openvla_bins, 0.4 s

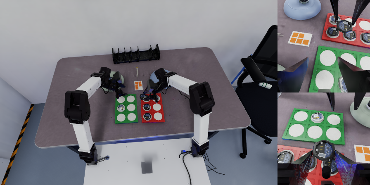R 42 24 985, -69 48 54, -15 -83 54, 46. L -93 -13 993, 69 27 68, 24 80 -55, 61. Camera 919, -1 -55 -83

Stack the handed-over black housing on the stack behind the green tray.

116 118 132 128 128 128 97 148 134 125 128 134 136 179
